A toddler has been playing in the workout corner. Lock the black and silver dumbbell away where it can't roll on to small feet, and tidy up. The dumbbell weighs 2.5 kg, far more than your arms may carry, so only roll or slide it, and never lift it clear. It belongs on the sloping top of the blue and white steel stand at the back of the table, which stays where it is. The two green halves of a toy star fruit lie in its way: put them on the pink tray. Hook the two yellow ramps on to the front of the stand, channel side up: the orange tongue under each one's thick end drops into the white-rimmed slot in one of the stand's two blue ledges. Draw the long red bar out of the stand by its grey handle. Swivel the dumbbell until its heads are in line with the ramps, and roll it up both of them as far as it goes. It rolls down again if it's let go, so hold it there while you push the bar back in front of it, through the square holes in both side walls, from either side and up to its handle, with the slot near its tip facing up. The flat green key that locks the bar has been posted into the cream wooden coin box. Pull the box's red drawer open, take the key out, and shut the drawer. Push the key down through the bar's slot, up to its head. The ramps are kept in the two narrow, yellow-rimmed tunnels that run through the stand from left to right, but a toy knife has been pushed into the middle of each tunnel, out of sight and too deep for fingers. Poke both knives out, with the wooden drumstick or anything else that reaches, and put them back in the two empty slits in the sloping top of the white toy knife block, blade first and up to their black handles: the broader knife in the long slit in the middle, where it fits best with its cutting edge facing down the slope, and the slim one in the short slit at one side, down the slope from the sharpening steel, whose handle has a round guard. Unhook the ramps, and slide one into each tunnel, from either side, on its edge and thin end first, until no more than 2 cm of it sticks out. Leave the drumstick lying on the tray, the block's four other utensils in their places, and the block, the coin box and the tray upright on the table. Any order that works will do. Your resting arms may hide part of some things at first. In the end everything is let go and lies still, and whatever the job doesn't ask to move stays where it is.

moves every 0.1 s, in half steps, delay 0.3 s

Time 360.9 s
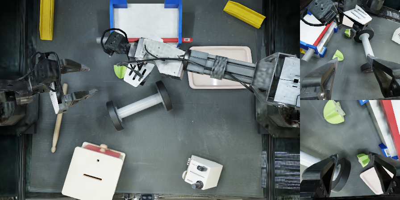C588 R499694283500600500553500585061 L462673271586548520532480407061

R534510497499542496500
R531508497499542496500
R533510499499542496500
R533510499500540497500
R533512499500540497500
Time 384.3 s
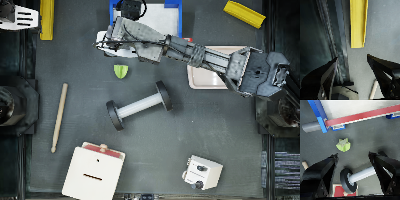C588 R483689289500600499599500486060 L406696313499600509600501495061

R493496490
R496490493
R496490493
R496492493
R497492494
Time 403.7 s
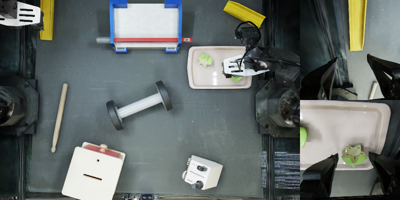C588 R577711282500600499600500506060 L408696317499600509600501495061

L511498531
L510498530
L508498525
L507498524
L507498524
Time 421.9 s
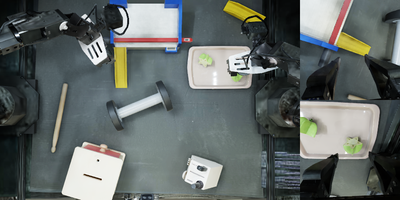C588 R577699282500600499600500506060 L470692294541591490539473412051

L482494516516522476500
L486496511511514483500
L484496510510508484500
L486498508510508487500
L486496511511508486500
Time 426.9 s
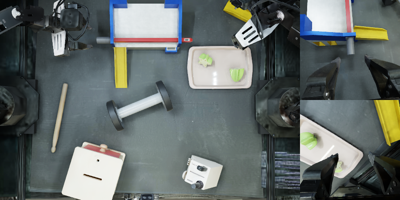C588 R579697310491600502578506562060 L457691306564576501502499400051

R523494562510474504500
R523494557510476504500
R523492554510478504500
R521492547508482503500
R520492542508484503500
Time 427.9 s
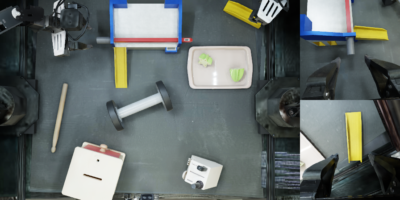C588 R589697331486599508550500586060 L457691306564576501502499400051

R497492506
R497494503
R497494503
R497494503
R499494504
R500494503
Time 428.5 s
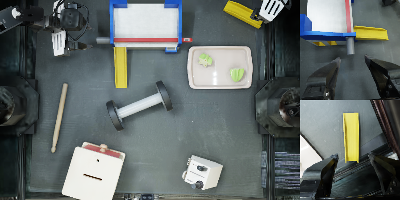C588 R589697332486599508549500587060 L457691306565576501502499400051

R499496501
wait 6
R497512500
R497524500
R494536497
R494542494
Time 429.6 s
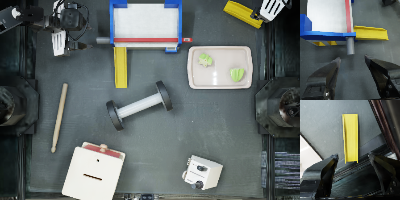C588 R589696333485598510550499587060 L457691306564576501502499400051

R494544492494500500500
R493540490494498500500
R493540487493498499500
R494538486494498497500
R496532487
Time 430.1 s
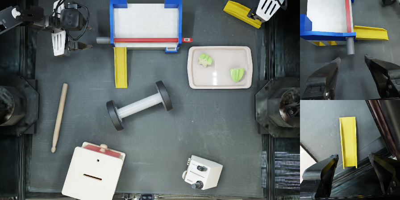C588 R588701334484598511551498586060 L457691306564576501502499400051

R497530486
R499530487
R499530487
R497528489
R497526489
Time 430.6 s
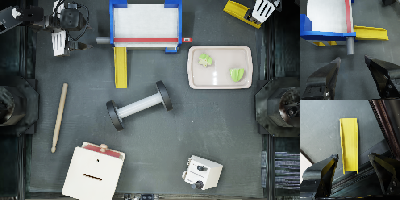C588 R587705335485598511550498586060 L457691306564576501502499400051

R497526486
R497524486
R497524486
R499524487
R499526487
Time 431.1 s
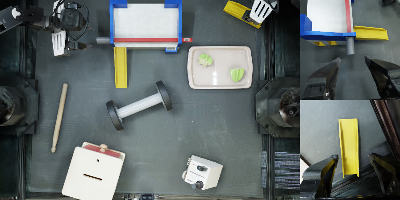C588 R587708335485598511550498586060 L457691306564576501502499400051

R499524487
R499524484
R499524484
R500526486
R499526484494498500500
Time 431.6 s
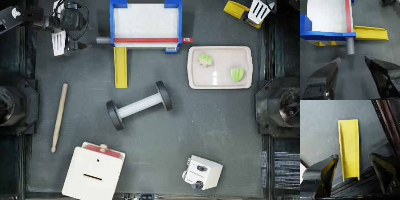C588 R586710335485598511551498586060 L457691306564576501502499400051

R500520486
R500516486
R501514487
R503514486
R501514484
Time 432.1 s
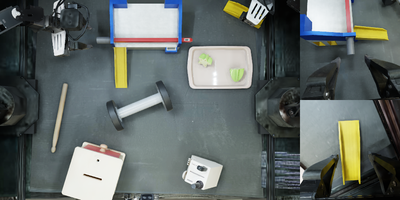C588 R586712335484598511551499586060 L457691306564576501502499400051

R503510489
R500506492
R499504496
R499502499
hold
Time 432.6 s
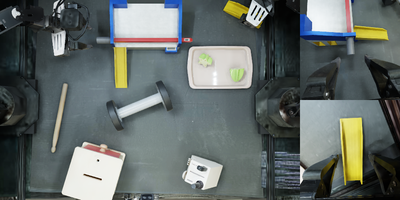C588 R586713334485598509550500586060 L457691306564576501502499400051

hold
hold
R500500500500500500468
R500500500500500500468
R500500500500500500480
R501498501500500500489
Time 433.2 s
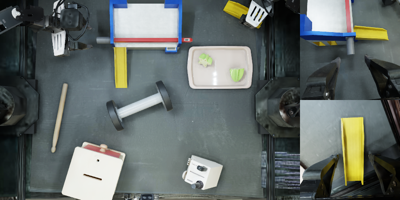C588 R586714333485598509550500586049 L457691306564576501502499400051

R500500500500500500489
R500500503500500500489
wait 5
R500458500
R500414500
R501382504
R500370508506500500490
R501370504
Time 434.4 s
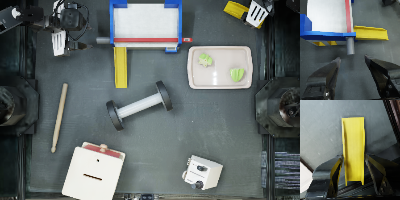C588 R586709332485599506549502587040 L457691306564576501502499400051

R501370504
R503410506
R503452506
R503480506
R501488507
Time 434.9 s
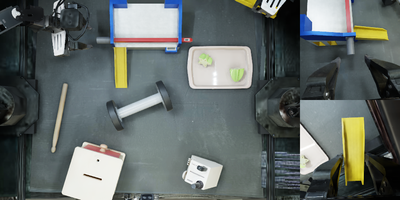C588 R586685332485599507548501588040 L457691306564576501502499400051

R501486507504504501490
R501490504
R501494504
R503498503
hold
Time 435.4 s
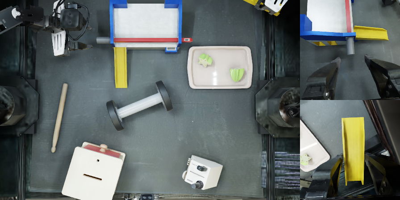C588 R586683333485599508549501587040 L457691306564576501502499400051

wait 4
R493500499501494499490
R475500494503480497490
R445502484503456494490
R411504476503432492490
R385510459501412490490
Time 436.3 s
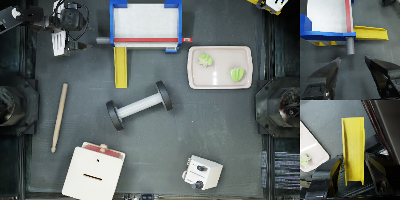C588 R586682333485599508548500588040 L457691306564576501502499400051

R370514443501396487490
R360514428503386486490
R356514409503378486490
R357514397504376487490
R366516383504376487490
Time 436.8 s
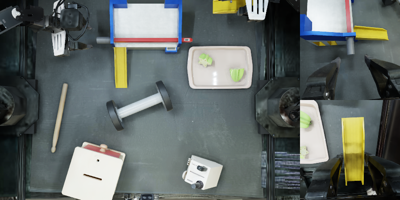C588 R562683325488599503483494598040 L457691306564576501502499400051

R378516375504380487490
R394516374503388489490
R412516378503400489490
R432514392504416490490
R453512414503434492490
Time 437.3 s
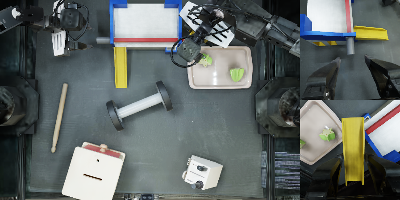C588 R533685300495600499410495544040 L457691306564576501502499400051

R473508442501458493490
R490508470500478494490
R499506490500492497490
R503508494
R503506494
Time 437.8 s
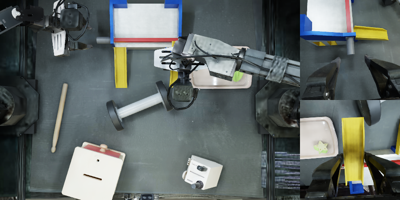C588 R523686284498600500400499502040 L457691306564576501502499400051

R503506494
R503506494
R503506494
R503506494
R503504494
R503504497
R503504497
R503504500
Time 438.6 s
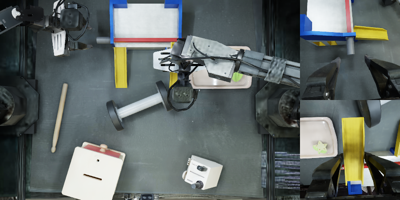C588 R523686284499600500400499501040 L457691306564576501502499400051

hold
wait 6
R500512500
R500524497
R497530500
R497532500
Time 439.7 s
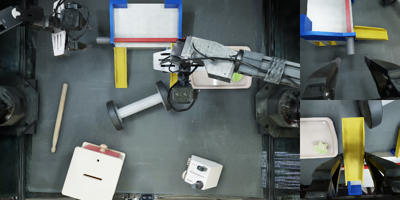C588 R523687284500600500400500500040 L457691306564576501502499400051

R497532500
R500530500
R497528500
R497526500
R497522500
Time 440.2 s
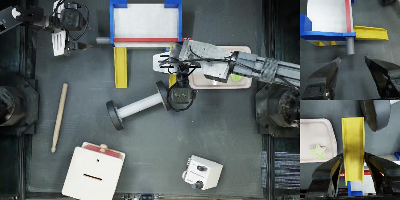C588 R523694284500600500400500500040 L457691306564576501502499400051

R497520500
R497516500
R497518500
R499516501
R499512501
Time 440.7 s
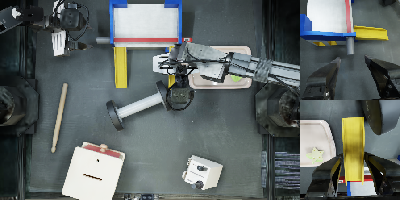C588 R523699284500600500400500501040 L457691306564576501502499400051

R500512500
R499510501
R497510503
R497508503
R494506503
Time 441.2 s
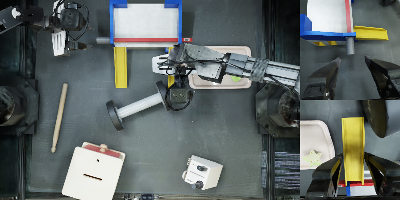C588 R523702284500600500400500500040 L457691306564576501502499400051

R499510504
R499508504
R497508506
R499510504
R497508506
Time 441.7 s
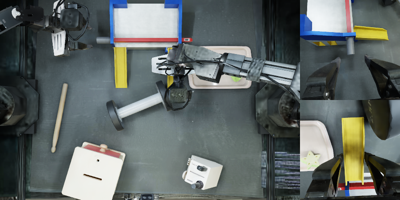C588 R522704284500600500400500500040 L457691306564576501502499400051

R497510506
R497506506
R499502504
R499500504
R501500504
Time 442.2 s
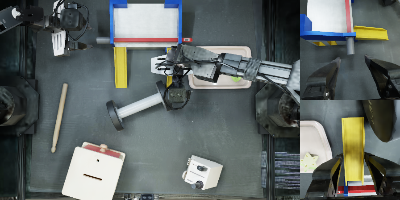C588 R522706284500600500400500500040 L457691306564576501502499400051

R500498503
R501500504
R499498504
R500498503
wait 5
R497502503
R497504506
R497506506
R496508504499500501490
R496506504
R497504503
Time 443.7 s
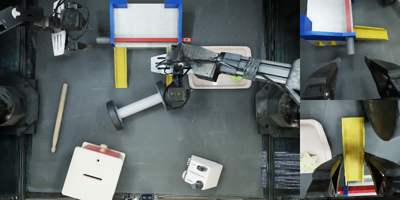C588 R522707285500600500400500500040 L457691306564576501502499400051

R496502501
R499504499
hold
hold
hold
hold
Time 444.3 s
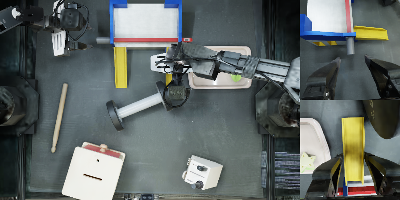C588 R521708286499600499400499500040 L457691306564576501502499400051

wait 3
R496498501
R494498503
R497502500
R500506500
R500506500
R501506499
R504508499497500497490
R506510497
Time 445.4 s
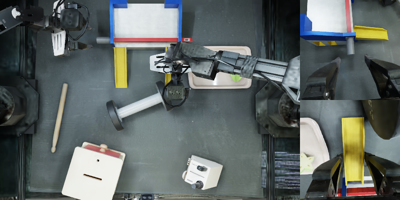C588 R520708286499600499400499500040 L457691306564576501502499400051

R501510499
R497508500
R497508500
R496502499
R497500500
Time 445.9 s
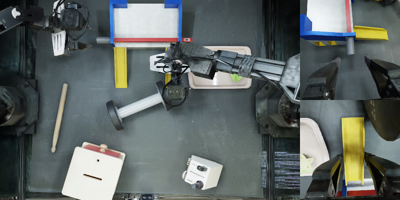C588 R521710286500600498400500500040 L457691306564576501502499400051

hold
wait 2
R499500499500500503514
R500500500500500503513
R499500499499500501510
hold
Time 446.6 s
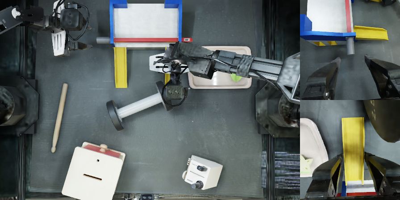C588 R521711286500600498400500500042 L457691306564576501502499400051

hold
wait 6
R499468501501502501500
R497436503
R472408511506508511500
R450400521507514518500
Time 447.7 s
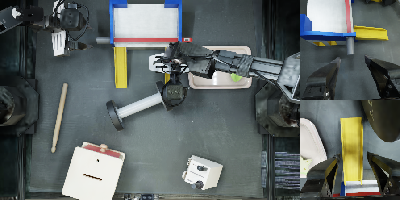C588 R521710286499600497400499500052 L457691306564576501502499400051

R431400524507522524500
R421400525507528527500
R418408517506534525500
R418410508503534525500
R424426494500536523500
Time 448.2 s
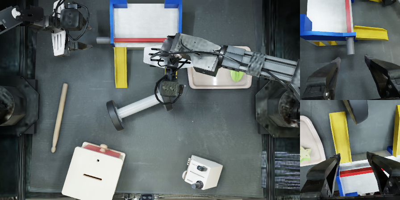C588 R511692289489599501401489512052 L457691306564576501502499400051

R431442482497536517500
R445462473496530513500
R456472473496524510500
R465480476496520507500
R470482482496516507500
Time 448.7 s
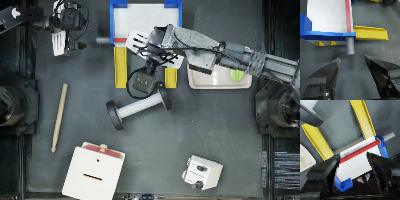C588 R498678290476597506412476540052 L457691306564576501502499400051

R472486477494518506500
R470486470493522504500
R469486466493524504500
R472490460493524504500
R476492459492524503500
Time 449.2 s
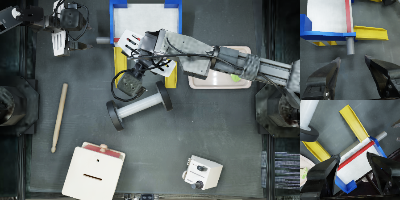C588 R493675287474596506421475555052 L457691306564576501502499400051

R479496462492524503500
R483500460493522501500
R487500459493522499500
R490502459493522499500
R490500465494516500500
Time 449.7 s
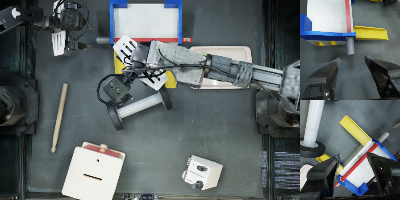C588 R490675280475597505433480572052 L457691306564576501502499400051

R493502467496514499500
R499508467494514497500
R500508463496516496500
R500512463496516496500
R501512467496510496500
